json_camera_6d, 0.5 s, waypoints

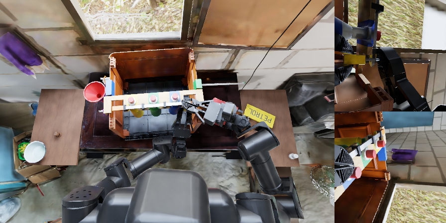R 71 -35 758, -90 -36 26, 42 -88 22, 0. L 82 -17 835, 10 -91 -40, 99 11 -1, 16. Camera 1049, -1 -28 -96
{"right": {"position": [0.071, -0.035, 0.758], "rotation": [-0.153, -0.309, -0.939, 0.418, -0.881, 0.222], "gripper": 0.000}, "left": {"position": [0.082, -0.017, 0.835], "rotation": [-0.048, 0.396, -0.917, 0.994, 0.106, -0.006], "gripper": 0.016}}

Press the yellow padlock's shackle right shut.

{"right": {"position": [0.074, -0.032, 0.772], "rotation": [-0.168, -0.341, -0.925, 0.424, -0.872, 0.244], "gripper": 0.000}, "left": {"position": [0.084, -0.016, 0.833], "rotation": [-0.042, 0.399, -0.916, 0.994, 0.112, 0.003], "gripper": 0.026}}
